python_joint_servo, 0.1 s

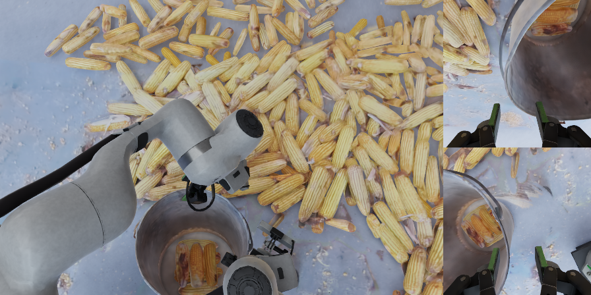R joints 8 -60 40 -162 26 119 51, 250 -110 402, 27 -5 -96, -41 -91 -6, 47. L joints -20 9 -19 -107 19 95 36, 441 78 397, -9 43 -90, -98 -19 1, 47. Camera 75 -60 1332, 47 6 -88, 12 -99 0
right.servo_j([0.146, -1.041, 0.695, -2.820, 0.446, 2.080, 0.887])
right.gripper.move(0.047)
left.servo_j([-0.341, 0.161, -0.340, -1.874, 0.335, 1.656, 0.636])
left.gripper.move(0.047)

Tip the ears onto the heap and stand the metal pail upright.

right.servo_j([0.136, -0.997, 0.725, -2.782, 0.468, 2.061, 0.935])
left.servo_j([-0.365, 0.236, -0.351, -1.779, 0.376, 1.585, 0.674])
